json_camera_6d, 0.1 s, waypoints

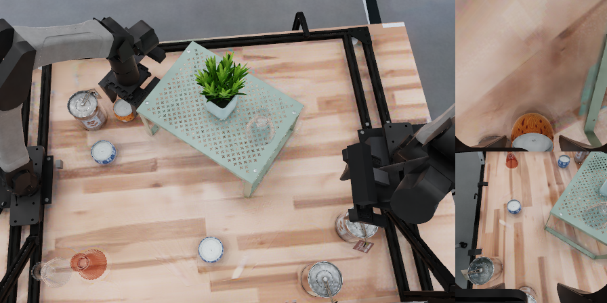R 230 89 755, -65 25 72, 0 -94 33, 74. L -275 -119 1052, -3 37 93, 83 53 -19, 74. Camera 993, 0 -33 -95
{"right": {"position": [0.230, 0.089, 0.755], "rotation": [-0.761, -0.213, -0.613, -0.002, -0.944, 0.331], "gripper": 0.074}, "left": {"position": [-0.275, -0.119, 1.052], "rotation": [0.561, -0.762, 0.323, 0.827, 0.529, -0.188], "gripper": 0.074}}

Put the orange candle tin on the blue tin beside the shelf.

{"right": {"position": [0.231, 0.088, 0.756], "rotation": [-0.762, -0.212, -0.612, -0.001, -0.944, 0.329], "gripper": 0.074}, "left": {"position": [-0.277, -0.111, 1.065], "rotation": [0.551, -0.764, 0.336, 0.834, 0.521, -0.184], "gripper": 0.074}}
